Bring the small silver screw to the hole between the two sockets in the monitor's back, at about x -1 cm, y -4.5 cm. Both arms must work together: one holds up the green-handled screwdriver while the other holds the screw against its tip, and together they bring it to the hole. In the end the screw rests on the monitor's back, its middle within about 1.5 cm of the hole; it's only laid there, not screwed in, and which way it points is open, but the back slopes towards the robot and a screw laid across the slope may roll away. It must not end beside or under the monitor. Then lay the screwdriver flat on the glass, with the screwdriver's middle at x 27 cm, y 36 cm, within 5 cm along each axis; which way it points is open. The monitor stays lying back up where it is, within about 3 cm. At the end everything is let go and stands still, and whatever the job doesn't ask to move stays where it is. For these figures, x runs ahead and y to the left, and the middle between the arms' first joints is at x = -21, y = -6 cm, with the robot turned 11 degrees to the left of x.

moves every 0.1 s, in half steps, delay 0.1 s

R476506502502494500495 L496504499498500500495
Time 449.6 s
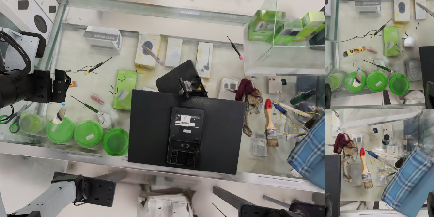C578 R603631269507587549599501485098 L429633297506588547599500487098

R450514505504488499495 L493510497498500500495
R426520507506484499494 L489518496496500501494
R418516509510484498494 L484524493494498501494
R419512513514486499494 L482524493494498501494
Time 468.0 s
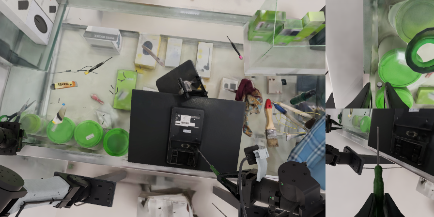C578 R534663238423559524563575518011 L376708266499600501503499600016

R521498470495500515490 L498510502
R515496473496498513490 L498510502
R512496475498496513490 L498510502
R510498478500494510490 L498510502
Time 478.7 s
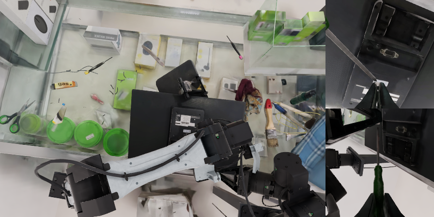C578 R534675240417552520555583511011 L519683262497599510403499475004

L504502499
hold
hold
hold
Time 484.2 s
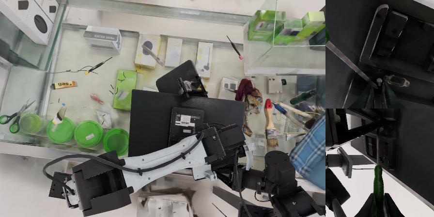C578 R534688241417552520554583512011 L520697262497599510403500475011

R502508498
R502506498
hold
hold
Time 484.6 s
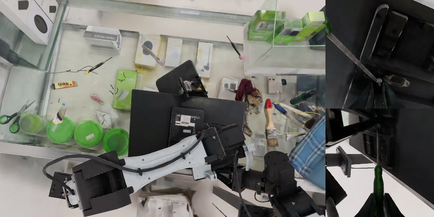C578 R534689240417552519555583511011 L520697262497599510403500475011

hold
R502502498
R501502494
R501502494
R501502496
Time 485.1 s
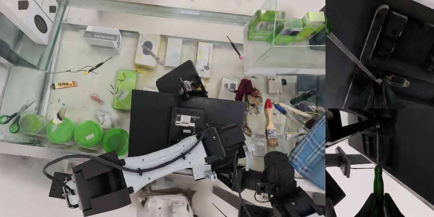C578 R534689240417553520555583511011 L520697262497599510403500475011

hold
hold
R502500498 L500500500500500500509
R503500495 L500498500500500500509
R507498493 L500496500500500500505
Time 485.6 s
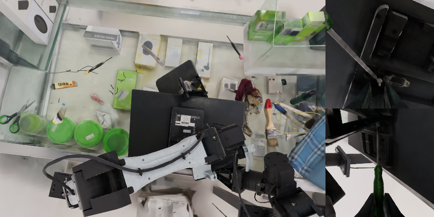C578 R534690240417553519555583511011 L520697262497599510403500475018

R508498490 L500492500
R508496488 L500476500
R510498486 L498460500
R508486488 L498434500
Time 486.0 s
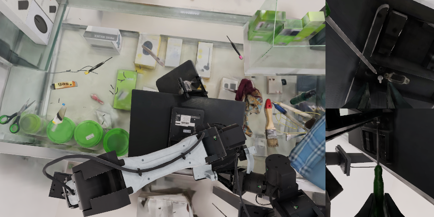C578 R535689239417553520555583511011 L520695262497599510403500475020

R508476488 L494416499
R504472491 L491420498
R488462512505494503490 L476434500491492494521
R471456532511490506490 L464446503483484487521
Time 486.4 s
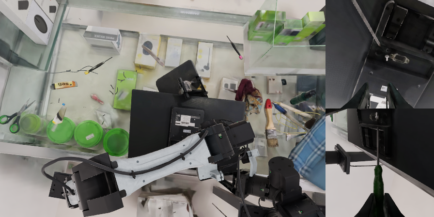C578 R536688237418554520556582510011 L522686262498599510403501475025

R460452548516486507490 L458448506478478478511
R452446558520486509490 L456446514476472470500
R447438567526486511490 L461448511475472466500
R446434569531484513490 L473450509477472464500
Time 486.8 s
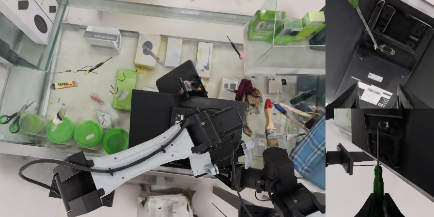C578 R532685242417554515556582512011 L516679264506600500407505464040

R446434571531484515490 L481450508478472459500
R446434571529484515490 L483452507478472459500
R445436567529482515490 L481452510480472457500
R446436563527482515490 L484450511484472456500
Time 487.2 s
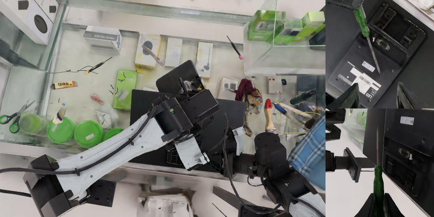C578 R525680251415550515553582521011 L510673266522597491415514449040

R459446544523486514490 L493462507490480465500
R462450537521486514490 L497462507492484467500
R465454533521486512490 L499466506492484469500
R464456537519486513490 L491468508492484469500
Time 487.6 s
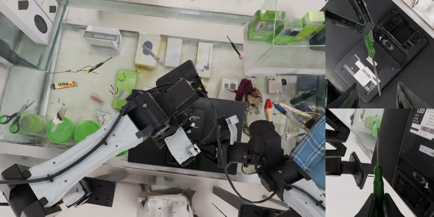C578 R520675258413546514548582529011 L508668267536592488424522439040

R471458530518488511490 L496470509495486474500
R474462525516488511490 L499470506497490474500
R475464521514488510490 L499474506498492478500
R475466521514490510490 L495478505498490480500
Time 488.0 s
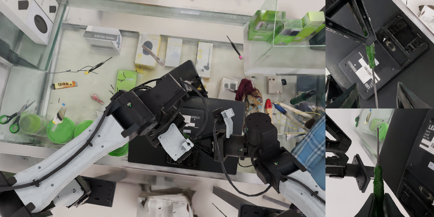C578 R517672262411544513546582534011 L506666268545588487430526433040

R475466521514490510490 L495476507498490480500
R477468518514490510490 L497476507500492480500
R477468520514490510490 L497476507500492480500
R479468520512490510490 L497478507501492482500
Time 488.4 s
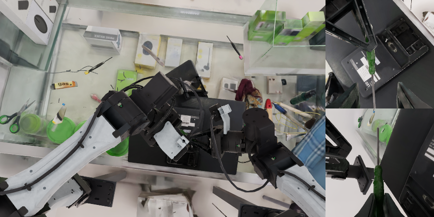C578 R515671264410543512544582536011 L504664268550586488435528429040

R482470515512492508490 L499480504501494484500
R486472511512492508490 L501482504501496486500
R489476508511494506490 L503486504502498489500
R489476506509494506490 L503488504502498489500
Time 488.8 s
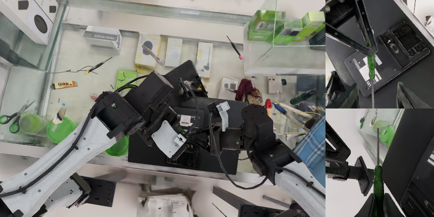C578 R514670265410542511543582538011 L504663268553584488438529428040

R489476508509494506490 L501488504504498491500
R489476508509494506490 L501488504504498491500
R491480506509494506490 L501488504504500491500
R494490503505496503490 L501492504503500493500
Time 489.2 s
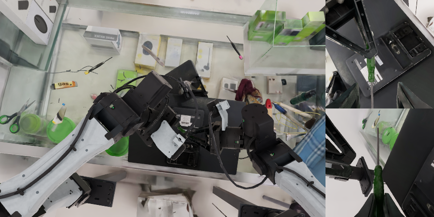C578 R513668266409540511541582541011 L504662269555583489439531427040

R496496501
hold
hold
hold
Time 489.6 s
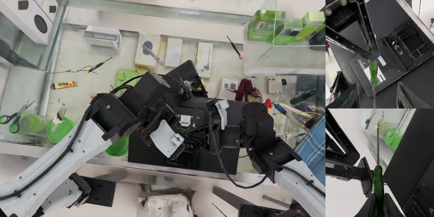C578 R512667266408539510539582543011 L504662269557581490440533427040

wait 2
L510512500
L518520501
L524526500
L525528502
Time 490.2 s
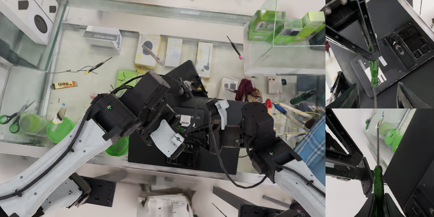C578 R512667266408538510539582543011 L505662269558581490440534428040

L520526500
L517526503
L517524503
L519526503
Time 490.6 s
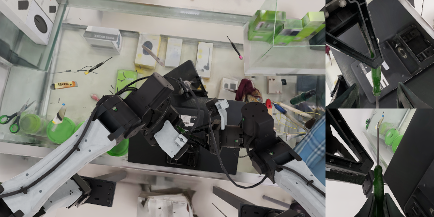C578 R512667266408539510539582543011 L507664269559580490440535428040

L518528501497498507500
L514526501499498506500
L511524502499496506500
L509522504499496506500
